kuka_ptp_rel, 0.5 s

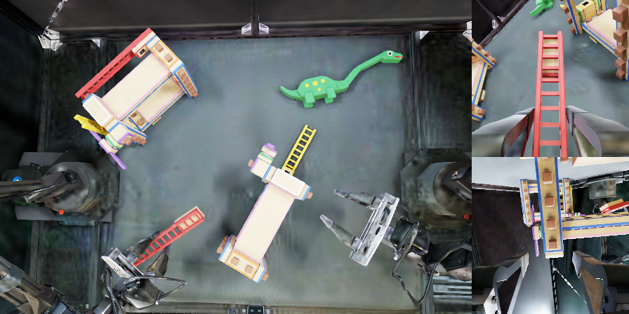R joints 49 -6 63 83 -81 -26, -38 -158 181, 49 87 -7, -86 50 9, 53. L joints -61 4 35 49 86 -107, -123 215 132, 68 -49 -54, -72 -57 -40, 30. Camera -6 5 862, 10 6 -99, 0 -100 -6

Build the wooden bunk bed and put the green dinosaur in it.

R: PTP_REL {A1 -3.29, A2 -1.98, A3 -2.67, A4 0.12, A5 1.09, A6 4.85}
R: GRIP(54.0)
L: PTP_REL {A1 7.84, A2 0.79, A3 -6.99, A4 4.34, A5 3.44, A6 16.52}
L: GRIP(0.0)
